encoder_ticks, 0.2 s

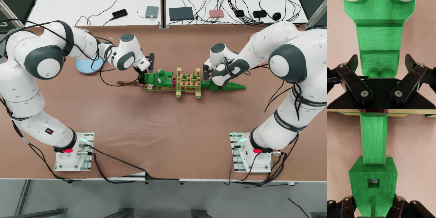R joints 43 11 -17 -145 -21 147 -43, 394 -378 39, -1 -26 -97, 100 -5 0, 59. L joints -27 20 -15 -125 -3 150 53, 418 116 82, -1 -15 -99, -100 5 1, 88. Camera -268 -27 1087, 42 2 -91, 0 -100 -2
2538,2178,1849,395,1807,3722,1558,59,1741,2280,1880,623,2017,3758,2654,88

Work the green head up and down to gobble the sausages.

2537,2178,1847,395,1806,3721,1557,19,1741,2283,1878,627,2021,3758,2653,89
